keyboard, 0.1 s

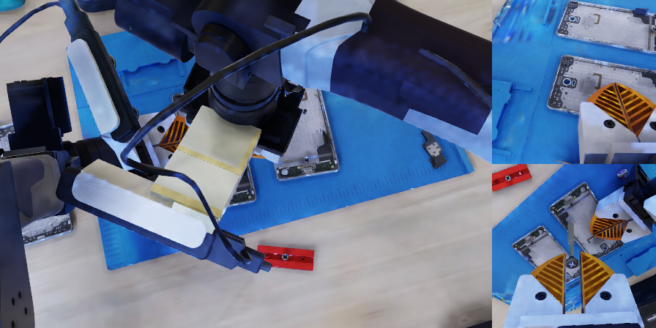R -8 623 252, -5 100 4, -93 -6 37, 15. L -58 754 295, 80 48 37, 41 3 -91, 0. Camera 771, 0 94 33, 100 0 0

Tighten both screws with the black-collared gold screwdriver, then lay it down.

R> f1 s1 x3 L> w1
